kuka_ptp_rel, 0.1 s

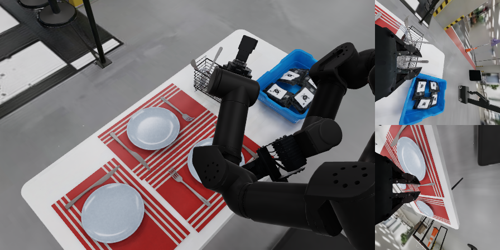R joints -60 -15 107 -115 67 33 65, 316 185 114, 47 45 -76, -2 87 50, 23. L joints -53 12 -57 -88 26 49 -18, 562 -160 199, 41 -71 -58, -91 -40 -15, 36. Camera 38 577 1059, 44 -40 -80, -68 -73 -1

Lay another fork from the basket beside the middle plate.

R: PTP_REL {A1 -0.22, A2 -0.21, A3 -0.14, A4 -0.84, A5 0.08, A6 0.14, A7 0.59}
R: GRIP(24.7)
L: PTP_REL {A1 -0.68, A2 0.53, A3 -1.05, A4 0.05, A5 2.01, A6 -0.58, A7 1.15}
L: GRIP(35.7)
